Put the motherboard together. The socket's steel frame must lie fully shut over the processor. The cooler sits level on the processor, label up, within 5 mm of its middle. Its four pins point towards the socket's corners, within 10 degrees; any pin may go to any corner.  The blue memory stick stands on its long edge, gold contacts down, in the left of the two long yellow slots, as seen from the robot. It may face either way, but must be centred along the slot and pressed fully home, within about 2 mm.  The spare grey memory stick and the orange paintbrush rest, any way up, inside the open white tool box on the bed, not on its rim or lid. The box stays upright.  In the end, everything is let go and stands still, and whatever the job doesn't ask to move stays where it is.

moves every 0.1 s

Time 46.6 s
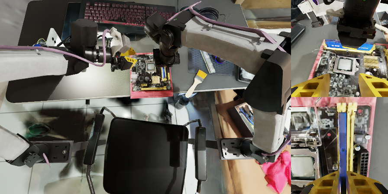C573 R519632328498599513600501505006 L489613326590540519520501402034

R501503496
R501503496
R502503496
R502503497
R502503497
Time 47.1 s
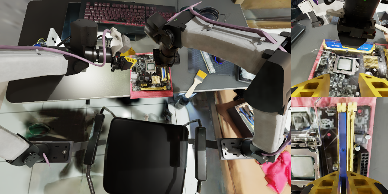C573 R519632328498599514600502505006 L489613326590540519520501402034

R502503497499502500524
R502503497499502500524
R501503496499502500519
R499499498
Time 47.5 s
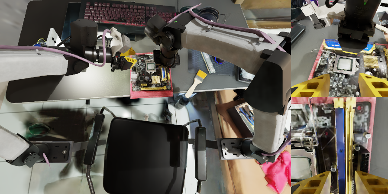C573 R519633327498599513600501504029 L489613326590540519520501402034

R500498499
R501498499
R501490499 L493494498
R501483499 L485489495
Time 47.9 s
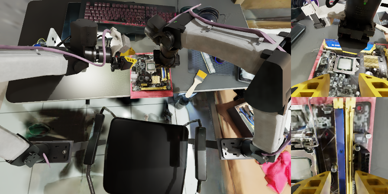C573 R519633327498599513600502503029 L488613326589540520521501402034

R500465500 L466476490499497500500
R500447500 L451462483499494500500
R506441496502502501500 L441452480496482500500
R515445489501505500500 L439451479493472501500
